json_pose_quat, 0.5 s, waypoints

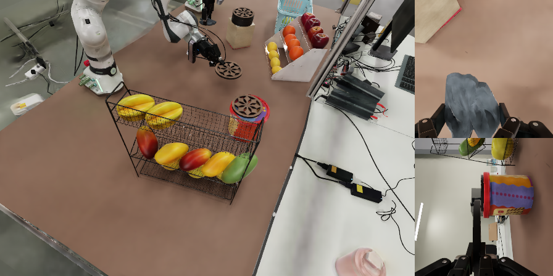R 512 -244 177, 90 -43 -3, -4 0 -100, 10. L 241 108 159, 1 -2 -100, 13 -99 2, 75. Camera 855 -1143 871, -23 54 -81, 88 47 6
{"right": {"position": [0.512, -0.244, 0.177], "rotation": [0.366, -0.388, 0.605, -0.591], "gripper": 0.010}, "left": {"position": [0.241, 0.108, 0.159], "rotation": [0.010, 0.998, 0.065, 0.004], "gripper": 0.075}}

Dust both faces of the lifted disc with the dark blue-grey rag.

{"right": {"position": [0.441, -0.197, 0.174], "rotation": [0.417, -0.415, 0.572, -0.572], "gripper": 0.000}, "left": {"position": [0.270, 0.082, 0.182], "rotation": [0.002, 0.999, 0.053, 0.000], "gripper": 0.035}}
